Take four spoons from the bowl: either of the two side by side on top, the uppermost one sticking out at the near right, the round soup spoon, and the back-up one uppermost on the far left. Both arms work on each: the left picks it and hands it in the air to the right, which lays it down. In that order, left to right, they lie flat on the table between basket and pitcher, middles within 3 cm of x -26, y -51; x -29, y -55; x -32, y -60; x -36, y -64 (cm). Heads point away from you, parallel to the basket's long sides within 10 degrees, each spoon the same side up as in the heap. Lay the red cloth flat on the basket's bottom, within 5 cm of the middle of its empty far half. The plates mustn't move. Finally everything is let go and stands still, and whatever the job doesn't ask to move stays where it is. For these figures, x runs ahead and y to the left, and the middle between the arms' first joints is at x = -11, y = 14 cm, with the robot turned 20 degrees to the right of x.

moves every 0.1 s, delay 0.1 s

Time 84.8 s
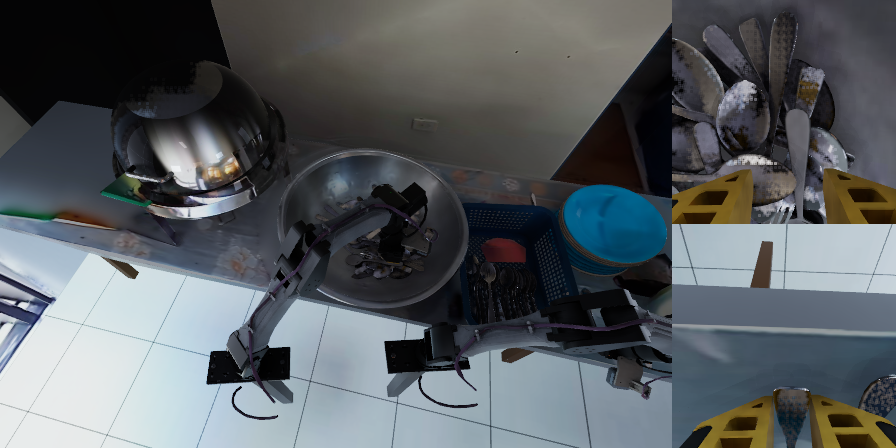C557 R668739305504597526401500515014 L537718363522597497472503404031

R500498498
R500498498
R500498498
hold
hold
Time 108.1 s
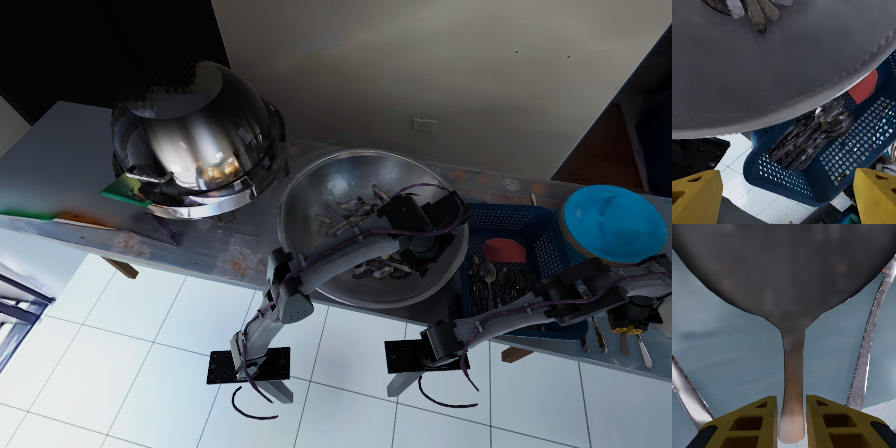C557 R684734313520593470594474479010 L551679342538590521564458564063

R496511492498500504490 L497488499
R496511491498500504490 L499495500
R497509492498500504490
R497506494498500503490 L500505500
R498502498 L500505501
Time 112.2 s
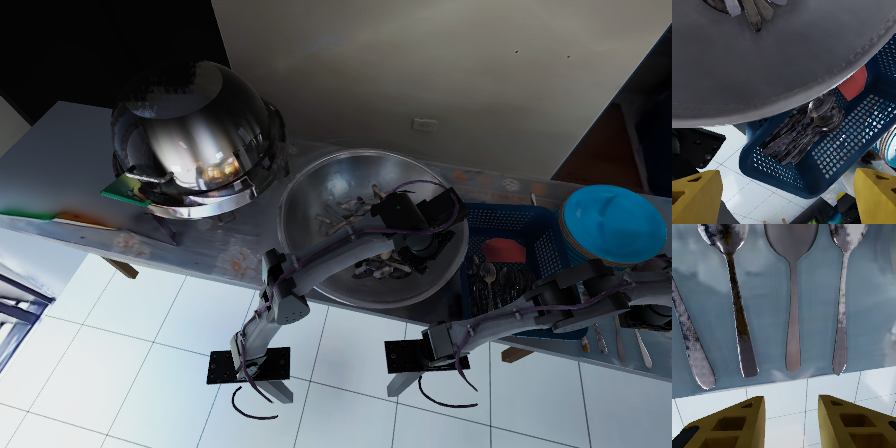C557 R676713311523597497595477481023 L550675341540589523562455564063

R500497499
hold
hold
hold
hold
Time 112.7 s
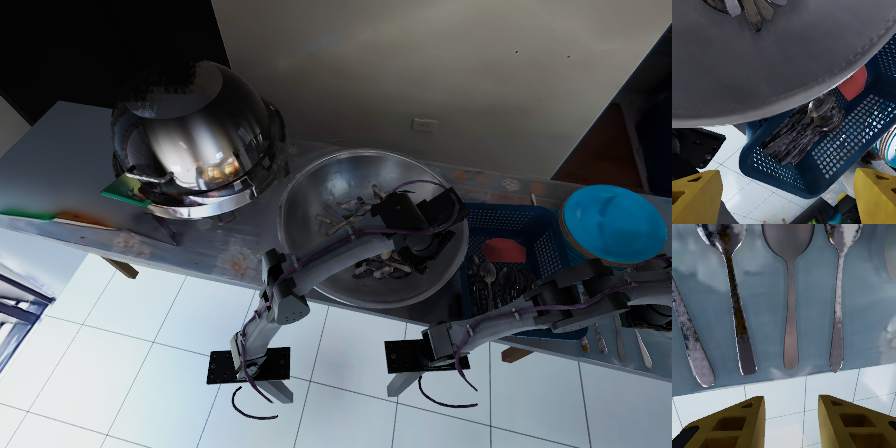C557 R677712311524597497595476481023 L550675341540589523562455564063

hold
hold
hold
hold
hold
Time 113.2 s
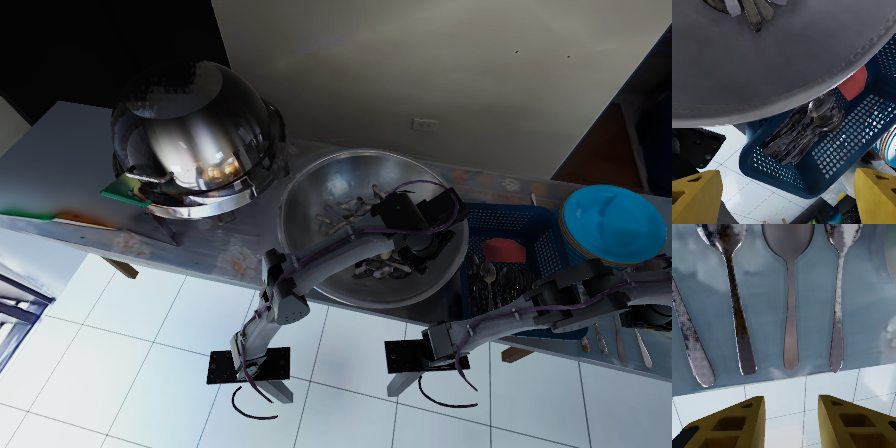C557 R677712311524597497595476481023 L550675341540589523562455564063

hold
hold
hold
hold
hold
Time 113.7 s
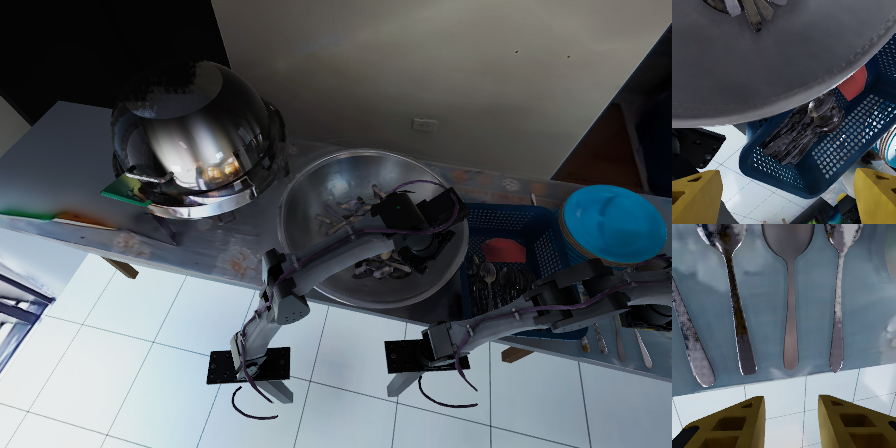C557 R677712311524597497595476481023 L550675341540589523562455564063

done
